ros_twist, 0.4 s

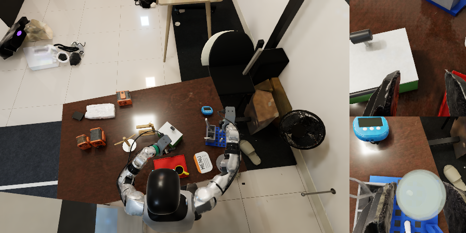R 422 -330 156, 67 -10 -73, -15 -99 -1, 45. L 312 -8 113, 43 -72 -55, -88 -46 -9, 49. Camera -32 -31 1135, 46 0 -89, -3 -100 -1

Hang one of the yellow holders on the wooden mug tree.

right_twist: {linear: {x: 0.000, y: 0.000, z: 0.000}, angular: {x: 0.00, y: 0.00, z: 0.00}}
right_gripper: {position: 0.030}
left_twist: {linear: {x: -0.122, y: -0.013, z: -0.012}, angular: {x: 0.33, y: 0.05, z: -0.51}}
left_gripper: {position: 0.078}
